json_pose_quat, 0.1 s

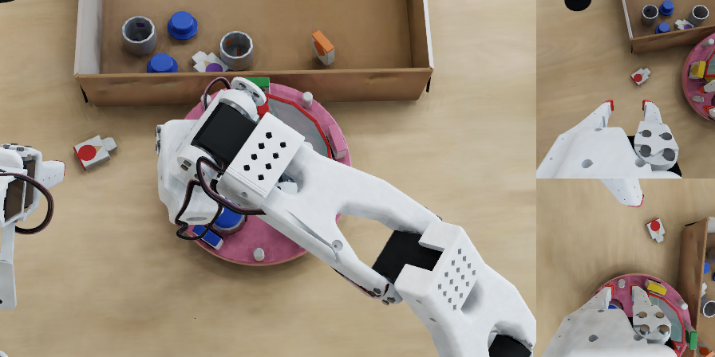R 173 48 59, 19 23 -95, 98 0 20, 18. L 179 156 87, 55 -9 -83, -19 -98 -2, 31. Camera -120 -2 700, 42 -3 -91, -4 -100 1
{"right": {"position": [0.173, 0.048, 0.059], "rotation": [0.014, -0.691, -0.706, -0.153], "gripper": 0.018}, "left": {"position": [0.179, 0.156, 0.087], "rotation": [0.019, 0.952, -0.094, 0.291], "gripper": 0.031}}

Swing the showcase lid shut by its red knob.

{"right": {"position": [0.171, 0.046, 0.086], "rotation": [0.016, -0.691, -0.704, -0.164], "gripper": 0.017}, "left": {"rotation": [0.019, 0.952, -0.095, 0.290]}}
